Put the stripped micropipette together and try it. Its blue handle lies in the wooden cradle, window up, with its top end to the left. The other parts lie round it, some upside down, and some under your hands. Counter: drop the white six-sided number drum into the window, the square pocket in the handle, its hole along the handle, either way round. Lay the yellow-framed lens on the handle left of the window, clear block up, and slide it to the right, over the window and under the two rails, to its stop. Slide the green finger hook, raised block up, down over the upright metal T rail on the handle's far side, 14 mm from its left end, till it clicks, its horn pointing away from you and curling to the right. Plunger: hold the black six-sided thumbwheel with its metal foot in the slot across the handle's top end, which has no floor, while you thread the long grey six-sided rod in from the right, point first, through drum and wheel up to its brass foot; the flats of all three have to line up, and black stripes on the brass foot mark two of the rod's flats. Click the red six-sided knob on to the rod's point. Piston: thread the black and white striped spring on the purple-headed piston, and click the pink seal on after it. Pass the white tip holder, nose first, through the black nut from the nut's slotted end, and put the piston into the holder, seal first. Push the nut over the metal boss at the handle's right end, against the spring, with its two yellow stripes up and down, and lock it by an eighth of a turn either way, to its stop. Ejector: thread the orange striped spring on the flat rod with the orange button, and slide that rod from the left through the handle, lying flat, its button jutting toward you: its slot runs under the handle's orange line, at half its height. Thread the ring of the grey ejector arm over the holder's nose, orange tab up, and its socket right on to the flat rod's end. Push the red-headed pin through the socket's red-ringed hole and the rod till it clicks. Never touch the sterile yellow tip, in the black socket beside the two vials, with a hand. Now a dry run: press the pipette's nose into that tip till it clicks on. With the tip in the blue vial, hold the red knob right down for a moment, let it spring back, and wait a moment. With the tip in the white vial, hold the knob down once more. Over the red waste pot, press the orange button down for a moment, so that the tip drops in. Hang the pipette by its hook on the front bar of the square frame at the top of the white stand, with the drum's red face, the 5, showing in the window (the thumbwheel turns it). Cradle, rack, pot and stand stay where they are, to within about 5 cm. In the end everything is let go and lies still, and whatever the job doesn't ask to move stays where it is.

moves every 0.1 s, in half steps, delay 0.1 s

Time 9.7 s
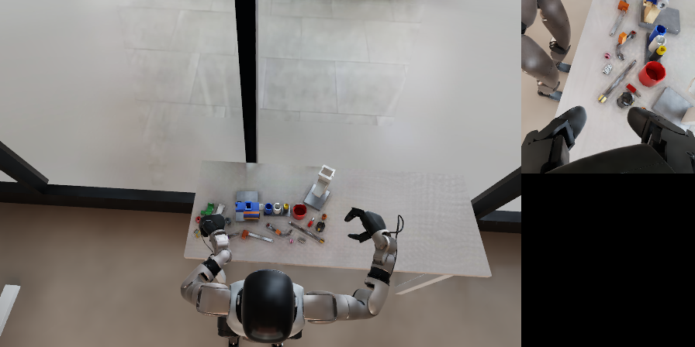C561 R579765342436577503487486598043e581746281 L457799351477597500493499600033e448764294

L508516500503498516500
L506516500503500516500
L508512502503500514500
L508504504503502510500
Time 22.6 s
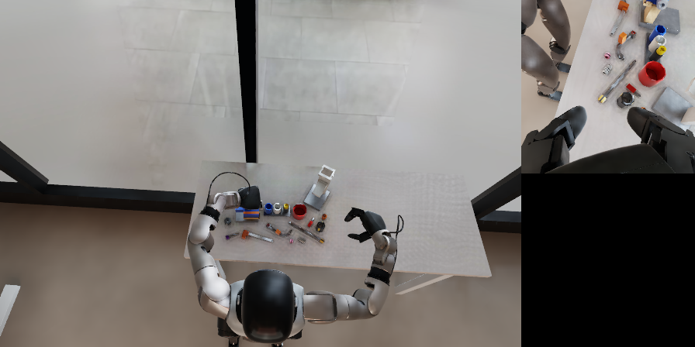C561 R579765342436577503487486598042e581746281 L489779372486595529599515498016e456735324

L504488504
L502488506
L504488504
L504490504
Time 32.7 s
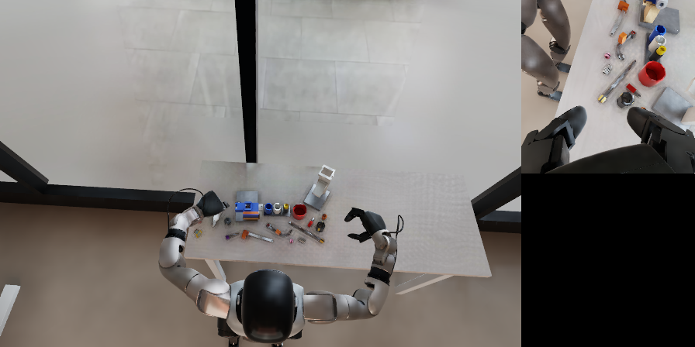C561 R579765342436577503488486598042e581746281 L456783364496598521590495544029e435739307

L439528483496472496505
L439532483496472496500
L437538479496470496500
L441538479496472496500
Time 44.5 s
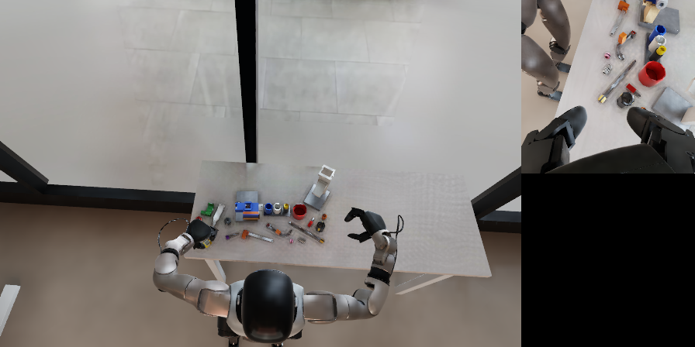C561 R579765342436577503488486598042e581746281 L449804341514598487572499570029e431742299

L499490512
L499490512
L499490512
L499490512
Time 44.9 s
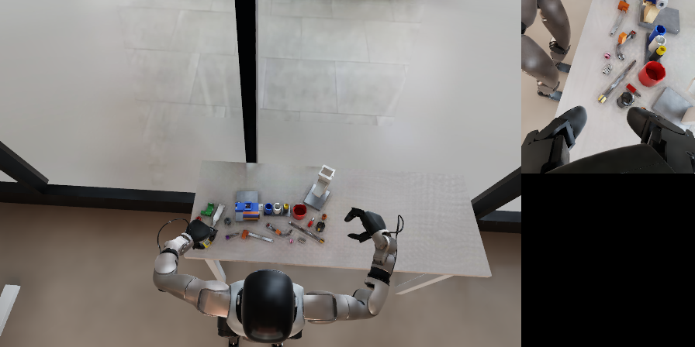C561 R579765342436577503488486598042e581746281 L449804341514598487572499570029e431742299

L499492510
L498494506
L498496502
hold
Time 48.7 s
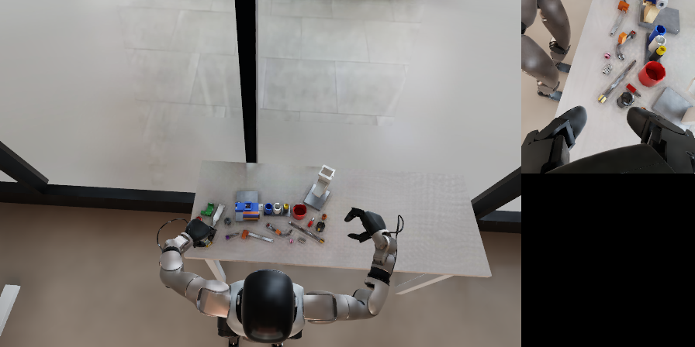C561 R579765342436577503488486598042e581746281 L447807343515598489572496570017e434745301

L504476500500490500490
L504450502500478500490
L521418513502466496490
L532392538510458493490
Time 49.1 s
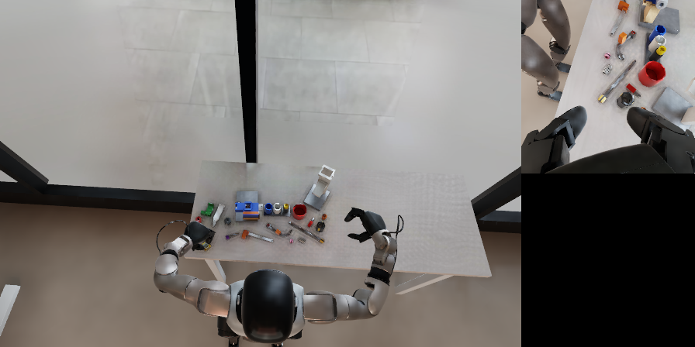C561 R579765342436577503488486598042e581746281 L447805340513598485567502574017e431742298

L543388546510456493490
L549392545508456496490
L553400551506456496490
L551402557508454498490
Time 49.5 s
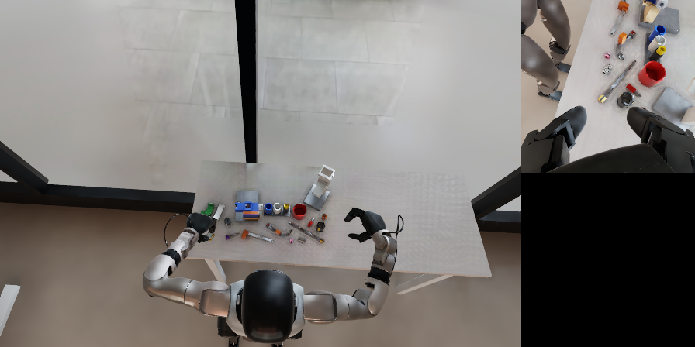C561 R579765342436577503488486598042e581746281 L453788346517598490546501589017e427733295

L556414563508454500490
L560422565508454502490
L556438565508456502490
L545452562506456504490
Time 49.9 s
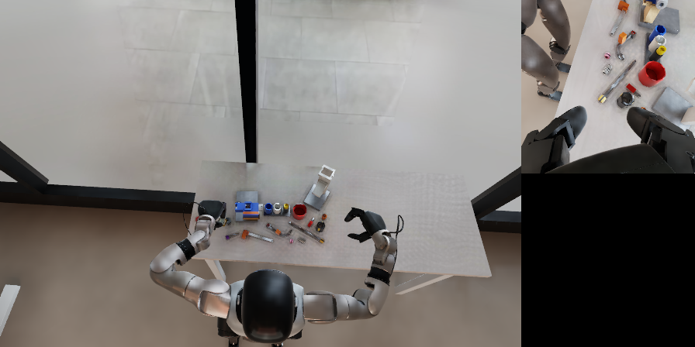C561 R579765342436577503488486598042e581746281 L467776355520598494523501597017e432734303

L527466551506464506490
L521478549508466506490
L521486547510470503490
L525488547510474503490
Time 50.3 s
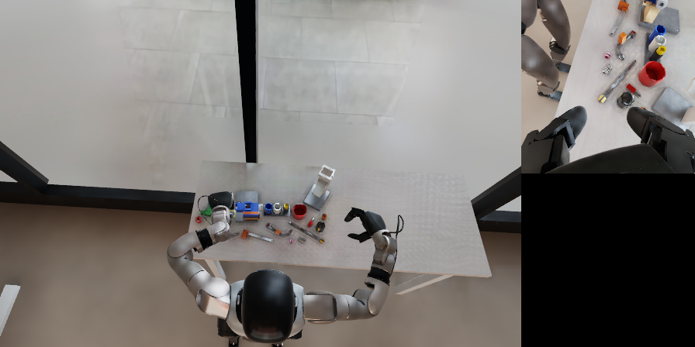C561 R579765342436577503488486598042e581746281 L475774362519598496504504600017e442738315

L515484545512476503490
L506480538512482503490
L502486530512486501490
L501490526512488501490
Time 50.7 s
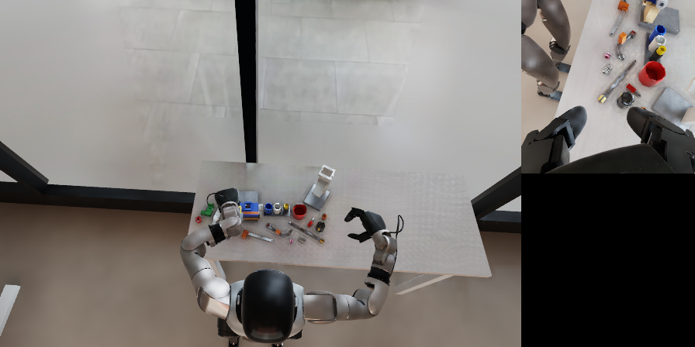C561 R579765342436577503488486598042e581746281 L479776366518598497492504600017e450740319

L501492524512490501490
L499490524512490501490
L501490522512492501490
L501492522512492501490
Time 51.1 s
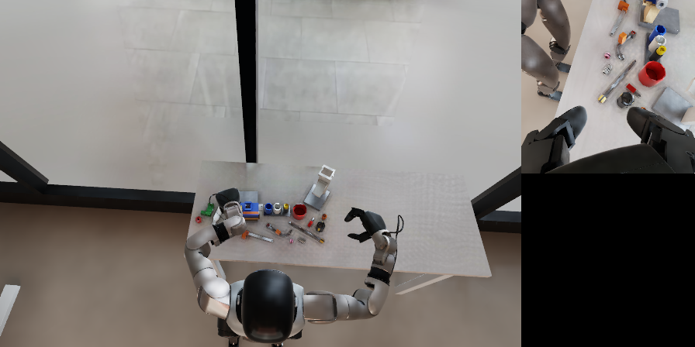C561 R579765342436577503488486598042e581746281 L480778368518598498487504599017e453742320

L501492520512492501490
L499490516510494499490
L497490512508496500490
L499490510506498500490
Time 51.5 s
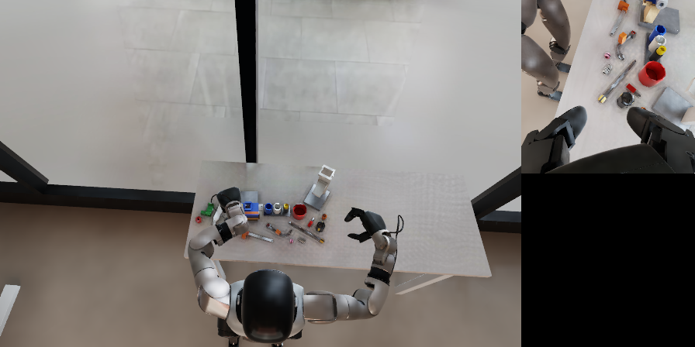C561 R579765342436577503488486598042e581746281 L481779369517598502484501599017e455743321

L496490508506498502490
L496490508506498502490
L498488508506500500490
L498490508
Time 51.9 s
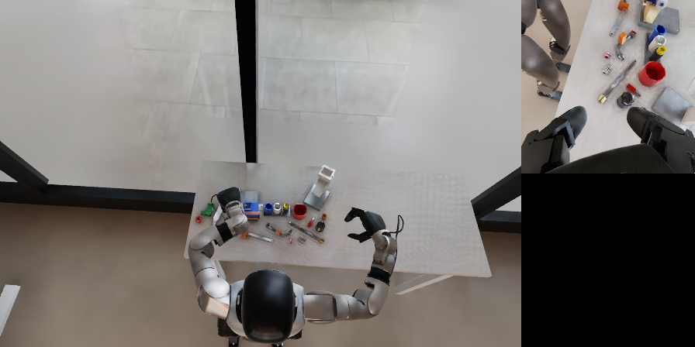C561 R579765342436577503488486598042e581746281 L481779369517598502483501599017e455743320

L498490506
L498490506
L500492506
L500494504
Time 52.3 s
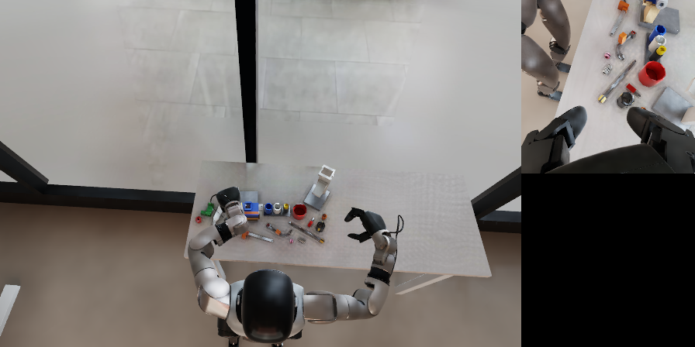C561 R579765342436577503488486598042e581746281 L481778370517598503483500598017e455743320

L502494504
L502496502
L502496502
hold
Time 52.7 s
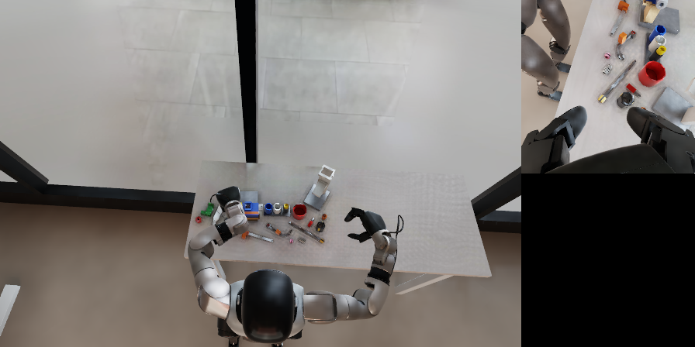C561 R579765342436577503488486598041e581746281 L481778370518598504483499599017e455743320

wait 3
L500504500
L500506502502500498490
L502508502
L502512500
L506510500
L506508498
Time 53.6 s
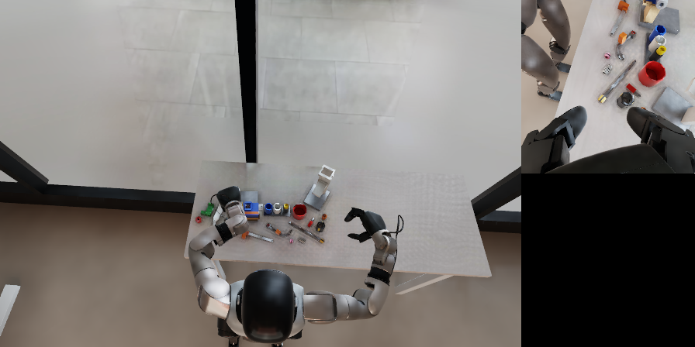C561 R579765342436577503488486598041e581746281 L481778371519598505483498599017e456744320

L508506498
L508504498
L506504496
L502502496
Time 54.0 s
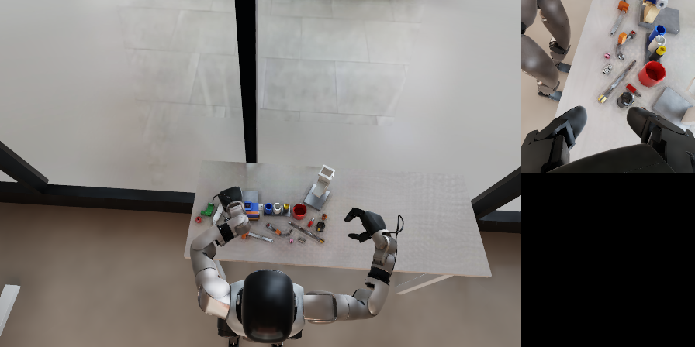C561 R579765342436577503488486598041e581746281 L483779371519598505483498599017e456745320

L502502494498502500490
L504502494
L506504496498512500490
L506504498498518500490
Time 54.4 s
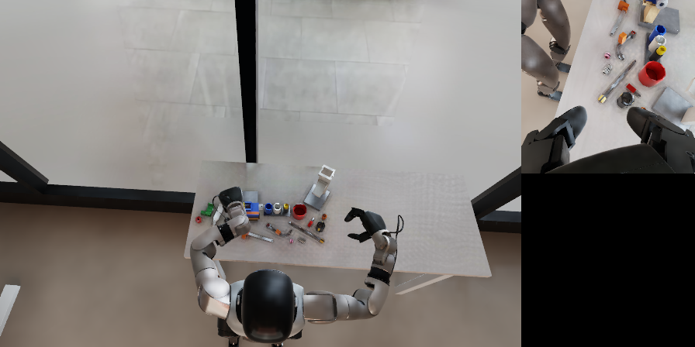C561 R579765342436577503488486598041e581746281 L483779370519598505484498599017e456744320

L512504499498524500490
L514506501498526500490
L512504499498518500490
L510504497498510498490
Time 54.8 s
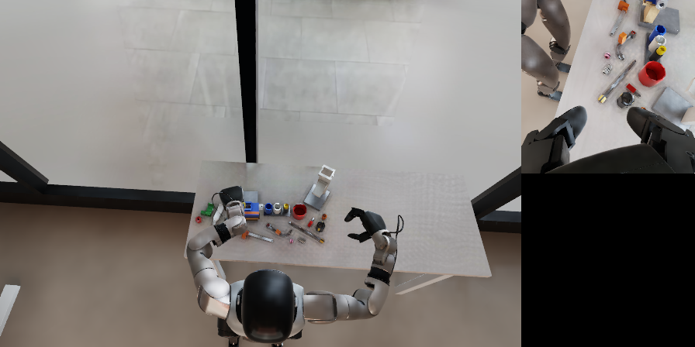C561 R579765342436577503488486598041e581746281 L484779371519598503497497600017e454743320

L506504498
L506504498
L504504498
L504504498
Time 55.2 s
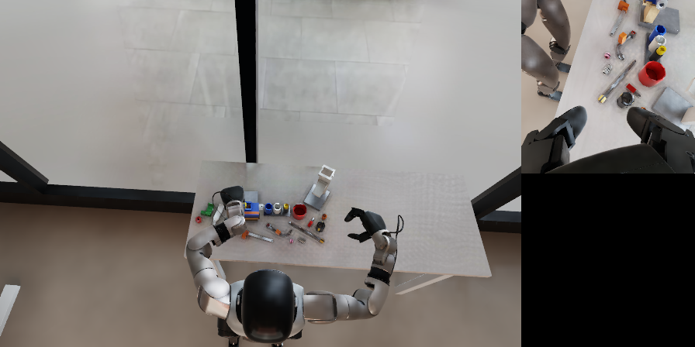C561 R579765342436577503488486598041e581746281 L484779371519598503498497600017e454743320

L504504496
L502502498
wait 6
L508500500
L514500499
L518500499
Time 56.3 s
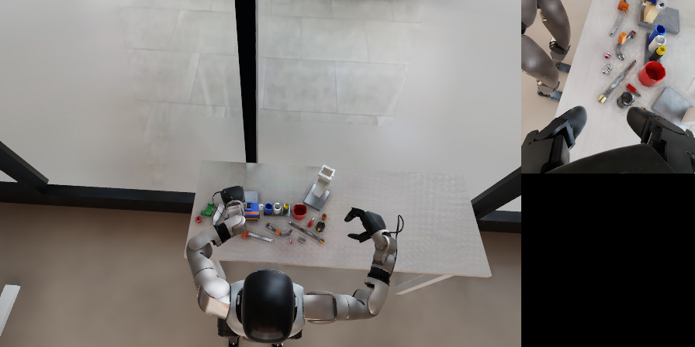C561 R579765342436577503488486598041e581746281 L485779371519598503498498600017e454743320

L520500501
L518500501
L514500499
L512500499
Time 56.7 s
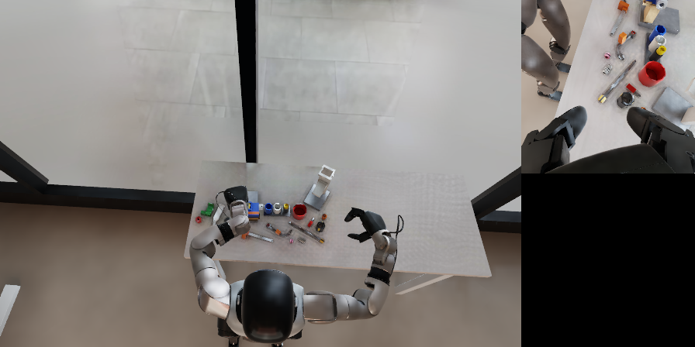C561 R579765342436577503488486598041e581746281 L488779371520598502498498600017e457744321

L512500499
L512500499
L508500500
L506500500
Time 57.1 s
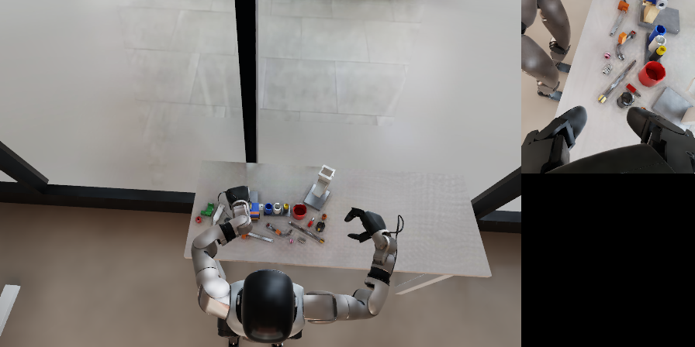C561 R579765342436577503488486598041e581746281 L489779371520598502497498600017e458744321

L504500500
L504498500
L506498500
L504500500
hold
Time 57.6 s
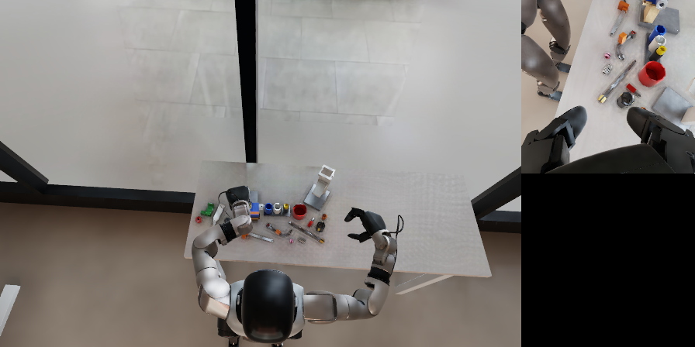C561 R579765342436577503488486598041e581746281 L489779371519598502497498600017e458744321

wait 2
L502500500500502500515
L502500500500500500515
L502492500500500500511
L494484502500498502507
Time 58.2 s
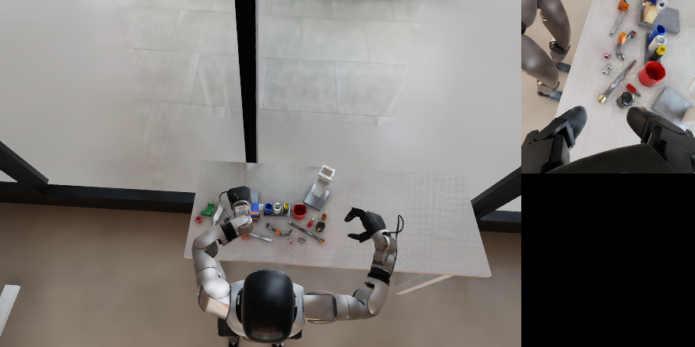C561 R579765342436577503488486598041e581746281 L490779370520598502499498600019e458743322

L488474503500496502506
L484466503500496502505
L462476500506498508531
L440490497511500513531
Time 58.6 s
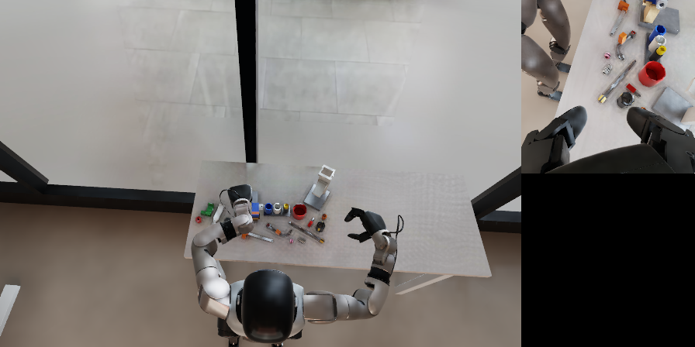C561 R579765342436577503488486598041e581746281 L490774370519598501501499600026e456741321

L428512498513504517524
L424526502513506517516
L428530504511508515511
L428530506511508513509
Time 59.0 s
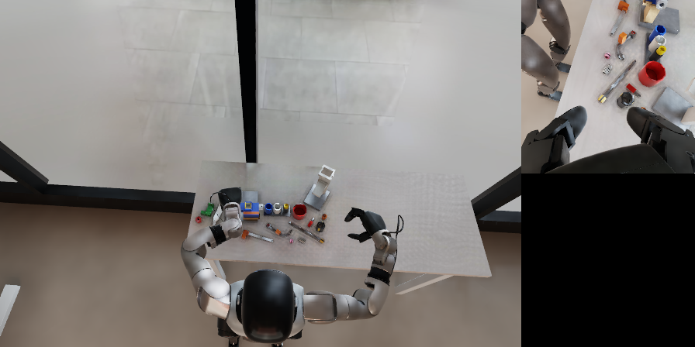C561 R579765342436577503488486598041e581746281 L479778368511599503505496600044e449742318

L426532508511508513507
L426534508509506514506
L425534512507506512505
L421534512507506512505
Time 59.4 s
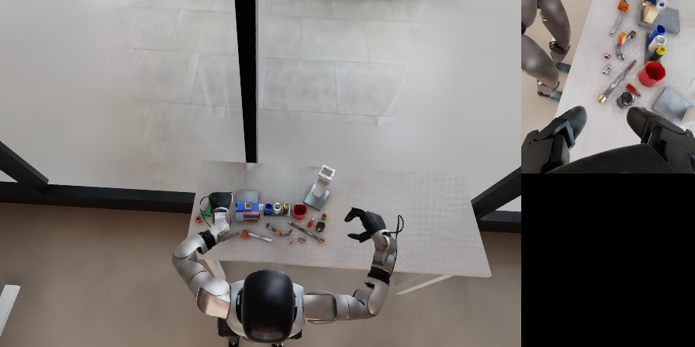C561 R579765342436577503488486598041e581746281 L469786368505600505512494599046e443743313

L420534510505506512505
L422534510505506510505
L428532510503506510505
L432530508501504510505
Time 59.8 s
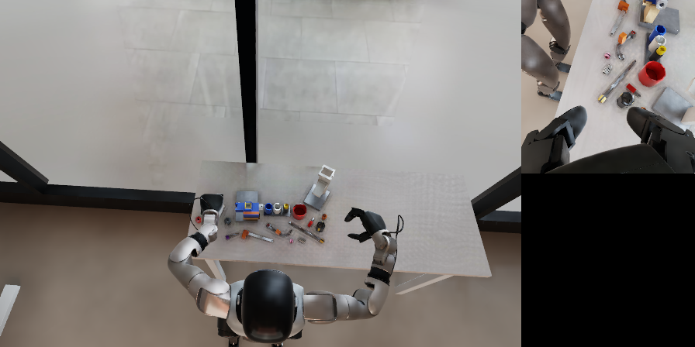C561 R579765342436577503488486598041e581746281 L458794369502600506521494598047e440744310

L438524507501502510505
L450518505502500506505
L460516502500500506505
L464516500500498504505
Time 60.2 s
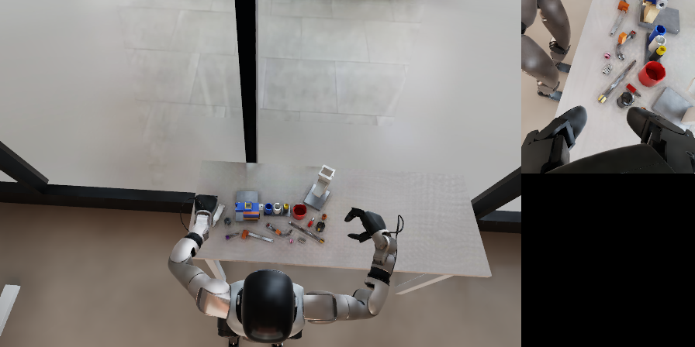C561 R579765342436577503488486598041e581746281 L452797370499600505524495597047e440745310

L466514498500498506505
L468510500
L468512500500498504500
L468512498
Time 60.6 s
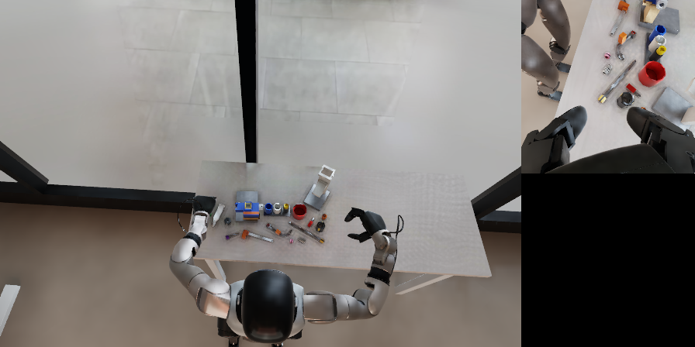C561 R579765342436577503488486598041e581746281 L450800370499600504527496596047e441746310

L468512498500496504500
L470506500502496506500
L474502499502494506500
L476498501502494504500
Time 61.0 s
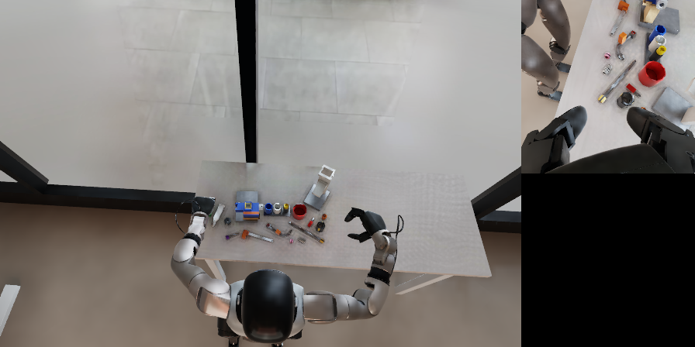C561 R579765342436577503488486598041e581746281 L449802369498600503528497596047e442747310

L478498501502494504500
L478498501502494504500
L478496501502494504500
L482498501502494504500
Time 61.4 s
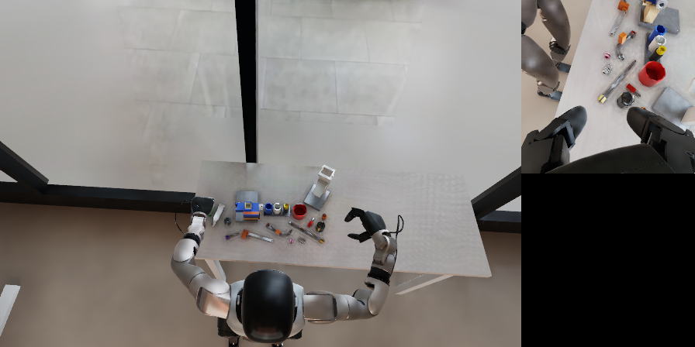C561 R579765342436577503488486598041e581746281 L448802369498600504528497596047e442747310

L486498501
L490500499
hold
hold
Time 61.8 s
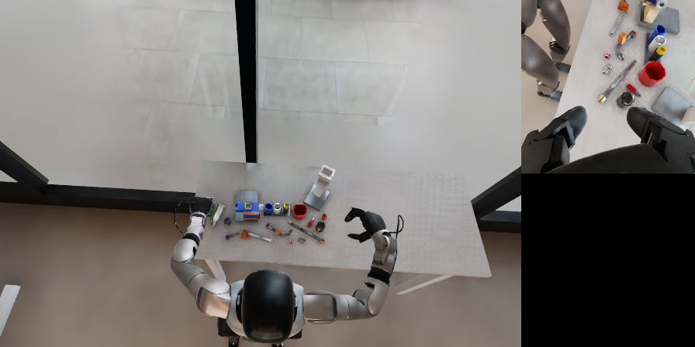C561 R579765342436577503488486598041e581746281 L446802369496600504526497597047e442747310

hold
hold
L500506502
L500512502
L498514500
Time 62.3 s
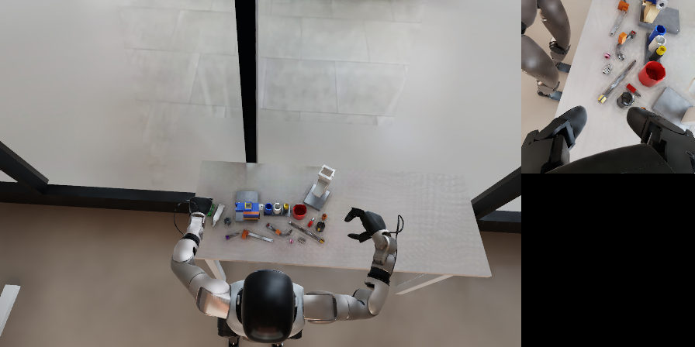C561 R579765342436577503488486598041e581746281 L446802369496600504526497597047e442747310

L500514500
L502516500
L502516500
L500512500
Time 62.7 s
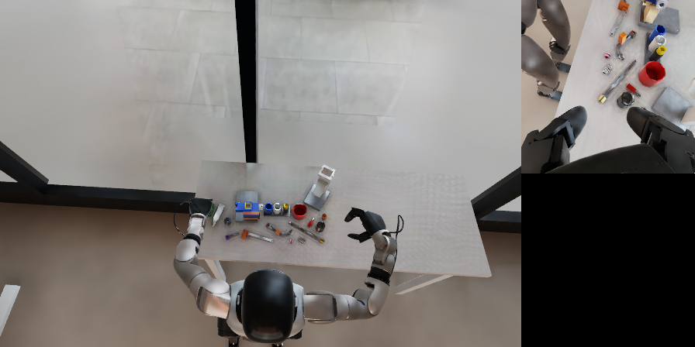C561 R579765342436577503488486598041e581746281 L446805370497600505525496597047e444748311

L500508500
L502506500500502500460
L504502500500504500460
L504502500500504500463
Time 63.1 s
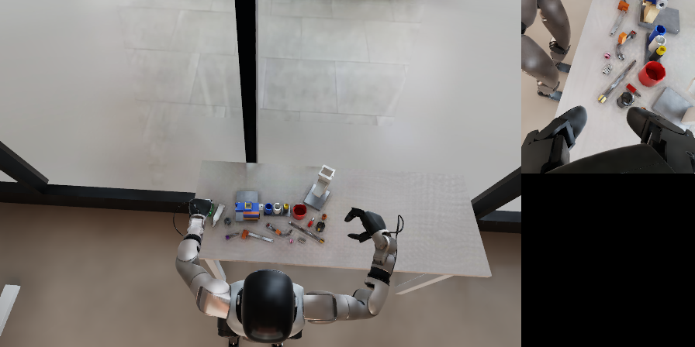C561 R579765342436577503488486598041e581746281 L445806370497600505525496597033e445749311

L504502500500502500477
L502502500500500500492
L504500500498502500492
L502500500498502500492
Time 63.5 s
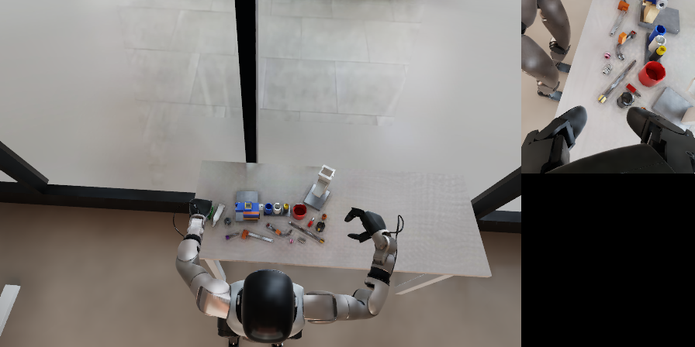C561 R579765342436577503488486598041e581746281 L446806370497600505526496597012e445749311

hold
hold
hold
hold
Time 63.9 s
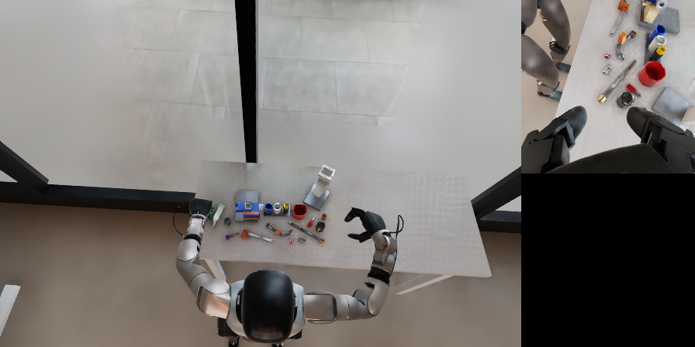C561 R579765342436577503488486598041e581746281 L446806370497600504526497596012e444749310

L502486498509508510492
L504472498517514519492
L510464491523522525492
L513462487525522525492
L513464481526522527492
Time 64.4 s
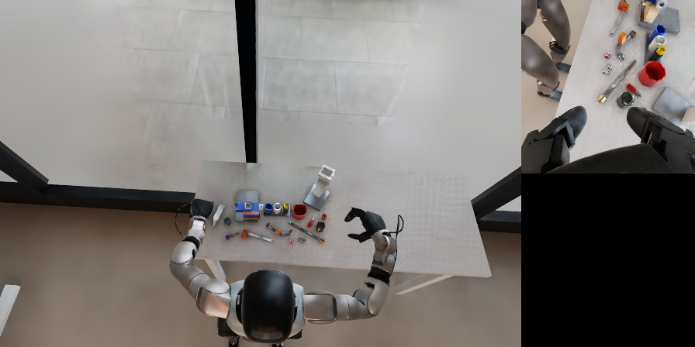C561 R579765342436577503488486598041e581746281 L446802368487598513535492593012e440747308

L515464479527524525492
L515468473528524527492
L514472471528522527492
L516476469528522527492
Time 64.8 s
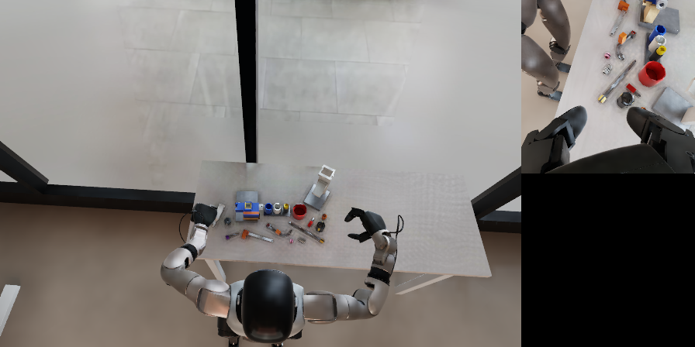C561 R579765342436577503488486598041e581746281 L447798362473591531551486585012e435745302

L514478467528522527492
L514482465528524527492
L514484465528524527492
L514488463528524527492
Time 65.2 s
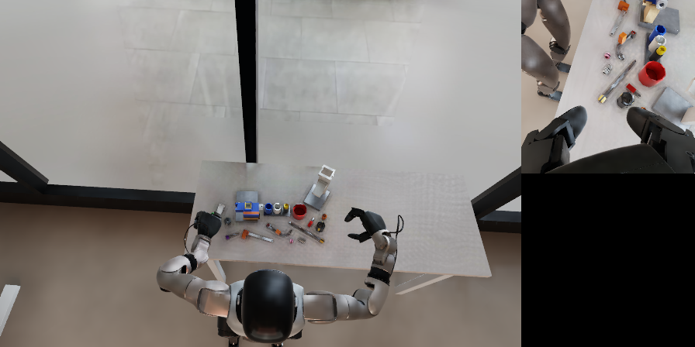C561 R579765342436577503488486598041e581746281 L449796357466582546563484576012e433745299

L512492461528522527492
L512496461528522527492
L516498461527524525492
L514504461528524527492
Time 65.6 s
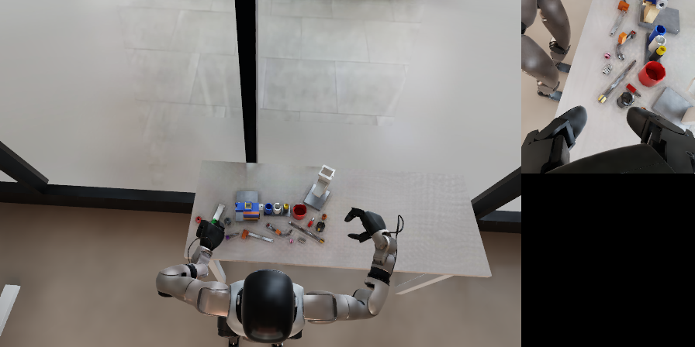C561 R579765342436577503488486598041e581746281 L451796350461568562575484565012e433748295

L512508461528522527492
L512514461526522527492
L508516462526524529492
L506522466524524529492
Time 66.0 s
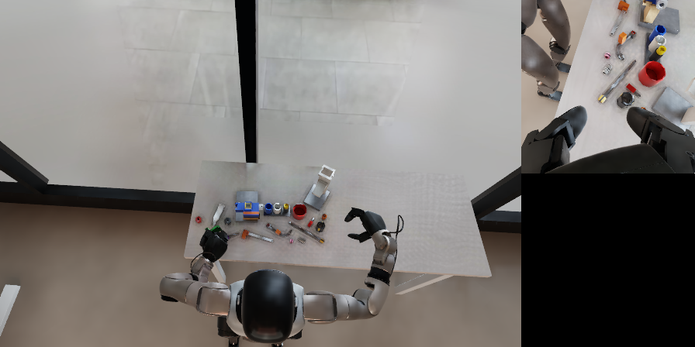C561 R579765342436577503488486598041e581746281 L453798345461552576585488552012e435753292

L504526472521520525492
L501522478515514519492
L495520484513512517492
L493516488511510515492
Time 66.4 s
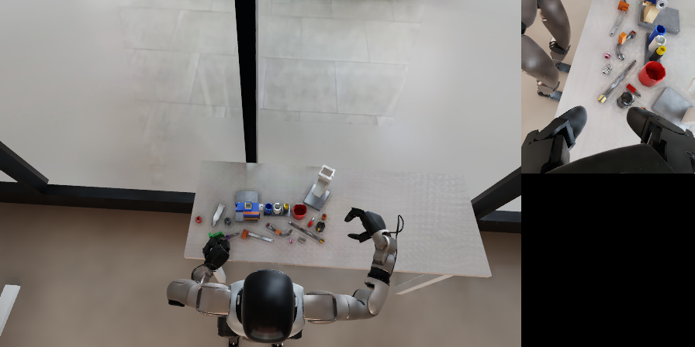C561 R579765342436577503488486598041e581746281 L455802341465537586592494540012e440759290

L493520488509508514492
L489518491509506512492
L489518491507504510492
L489516491502502506492
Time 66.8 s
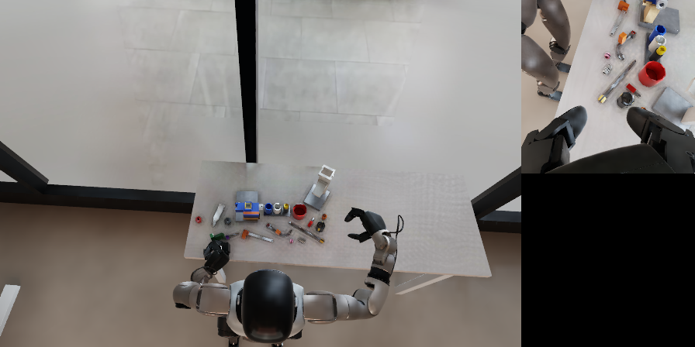C561 R579765342436577503488486598041e581746281 L455804341469528591594497533012e444762288

L491516490
L493514488
L495514488
L495510488
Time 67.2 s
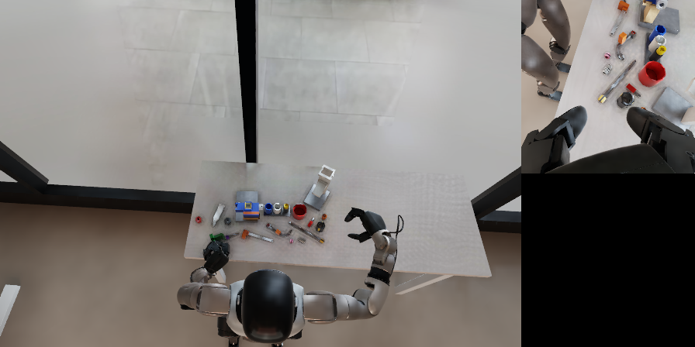C561 R579765342436577503488486598041e581746281 L455806341469526592595498532012e446764288

L495508490
L495508488
L497508488
L498506492
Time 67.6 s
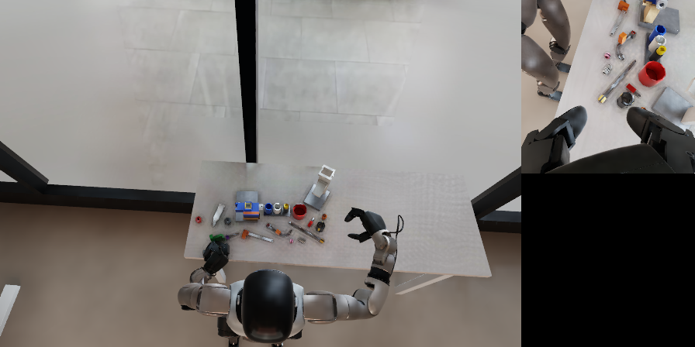C561 R579765342436577503488486598041e581746281 L454807340469527591595499533012e447765287

L500502496
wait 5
L500500500500500502516
L500500500500500502516
L500500500500500500512
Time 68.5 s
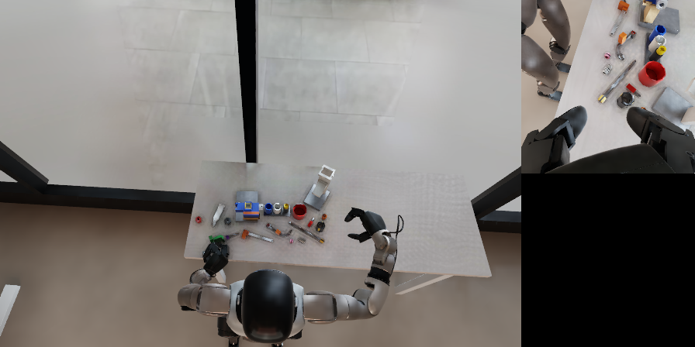C561 R579765342436577503488486598041e581746281 L454807339468527591594499533013e447765287

L500500502500500500508
L500500502500500500507
L500500500500500500506
L500500500500500500505
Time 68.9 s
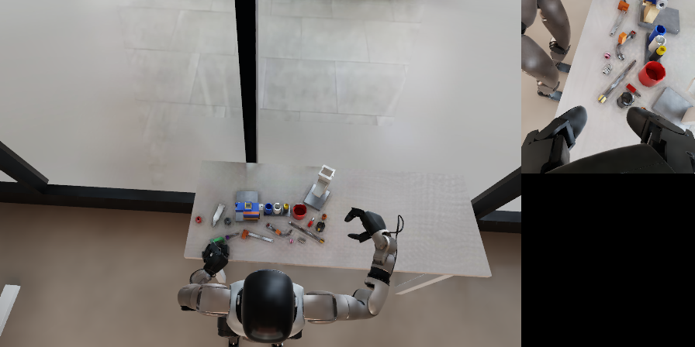C561 R579765342436577503488486598041e581746281 L454807339468527591594499533017e446764287

L502494496500500500505
L504490492500500500505
L509482483500502500505
L515478475500502498505
L515480477488502493511
